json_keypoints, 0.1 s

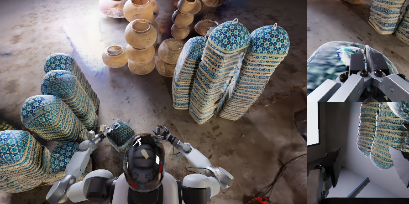R 501 -19 318, 57 82 -1, -82 56 -14, 59. L 517 316 308, 78 -53 -34, -44 -84 32, 5. Camera -92 -34 1604, 55 3 -83, 5 -100 0
{"right": {"points": [433.1, -118.1, 319.5, 533.3, -41.3, 323.6, 468.8, 2.9, 312.8]}, "left": {"points": [423.9, 380.1, 348.5, 511.5, 305.7, 311.8, 522.5, 326.8, 303.8]}}

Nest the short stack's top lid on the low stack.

{"right": {"points": [433.1, -118.0, 319.7, 533.9, -41.6, 323.7, 468.2, 3.4, 312.8]}, "left": {"points": [423.2, 380.0, 346.8, 511.7, 307.6, 309.0, 520.4, 324.4, 302.6]}}
